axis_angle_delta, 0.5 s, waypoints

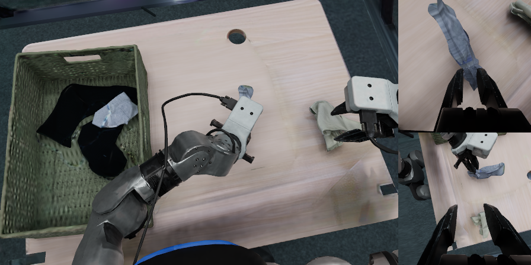R 234 -270 213, 14 55 -83, 97 -26 -1, 40. L 302 -138 63, 44 -44 -78, -68 -73 2, 18. Camera 83 -2 734, 33 -7 -94, -20 -98 0

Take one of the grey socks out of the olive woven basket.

right position: 0.0 0.0 0.0; rotation: -0.39 0.38 0.84 0.1; gripper: 4.0
left position: 0.0 0.4 -2.8; rotation: 0.49 0.01 0.87 3.0; gripper: 0.0
